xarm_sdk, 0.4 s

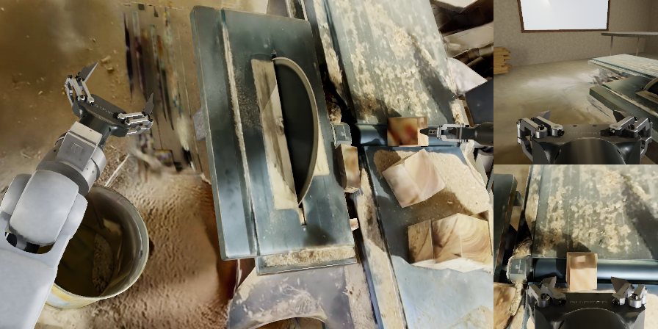R 701 -480 103, 40 16 -90, 36 -93 0, 89. L 537 205 103, 95 -17 -27, -17 -98 0, 102. Camera 80 244 860, 42 -32 -85, 16 -89 42
right.set_servo_cartesian([701.0, -479.7, 102.7, -179.8, -25.4, 21.0])
right.set_gripper_position(741)
left.set_servo_cartesian([536.7, 204.8, 103.1, -179.8, -74.2, -10.1])
left.set_gripper_position(850)

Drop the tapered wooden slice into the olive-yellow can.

right.set_servo_cartesian([724.2, -470.0, 52.1, -179.9, -25.4, 21.1])
right.set_gripper_position(734)
